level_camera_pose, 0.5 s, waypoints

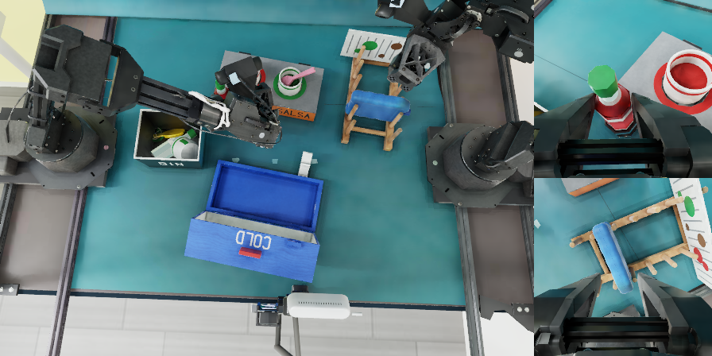R 262 631 398, -21 97 14, 54 0 84, 39. L -92 740 398, -48 54 69, 86 15 48, 35. Camera 836, 1 96 26, 100 -1 0
R565658350479597514554500584039 L477685350452554569586515548035

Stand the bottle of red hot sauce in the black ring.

R565658350479597514554500584040 L477688349451553569586516549020
